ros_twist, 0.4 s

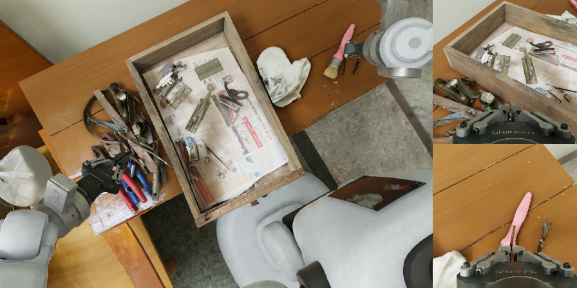R 362 -301 77, 34 -21 -92, -52 -85 0, 5. L 370 325 146, 36 -61 -71, -86 -51 0, 4. Camera 179 198 906, 15 -8 -99, -47 -88 0

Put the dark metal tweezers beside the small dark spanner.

right_twist: {linear: {x: 0.024, y: -0.126, z: -0.054}, angular: {x: 0.00, y: -0.01, z: -0.43}}
right_gripper: {position: 0.000}
left_twist: {linear: {x: 0.000, y: 0.000, z: 0.000}, angular: {x: 0.00, y: 0.00, z: 0.00}}
left_gripper: {position: 0.004}
